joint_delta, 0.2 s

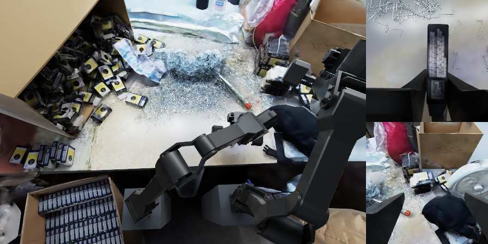R joints -30 72 90 -54 1 1, 298 -357 345, 69 -42 -59, -52 -86 0, 85. L joints -61 120 94 -55 -14 -53, 246 -180 44, 28 -1 -96, -12 -99 -3, 17. Camera -15 33 770, 42 -2 -91, -4 -100 1

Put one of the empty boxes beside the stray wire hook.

L465505496500478420498
